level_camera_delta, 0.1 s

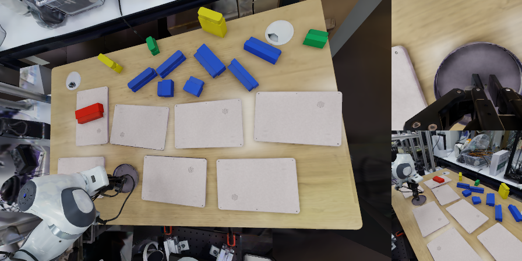R -507 674 -114, 0 100 -4, -94 2 33, 15. Camera 700, -28 95 11, 96 28 0

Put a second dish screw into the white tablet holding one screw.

R495509503501501502501
